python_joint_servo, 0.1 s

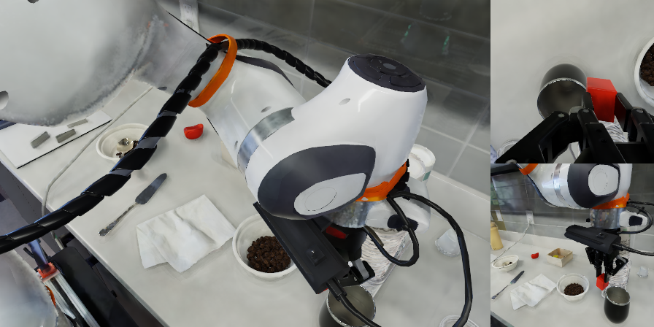R joints 7 -15 -39 -146 -12 134 -6, 370 -230 191, 1 0 -100, 30 95 1, 28. Camera 76 -346 695, 51 51 -69, 70 -71 0
arm.servo_j([0.115, -0.262, -0.683, -2.556, -0.218, 2.346, -0.097])
arm.gripper.move(0.028)

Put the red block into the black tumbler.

arm.servo_j([0.134, -0.176, -0.720, -2.460, -0.156, 2.324, -0.206])
arm.gripper.move(0.000)
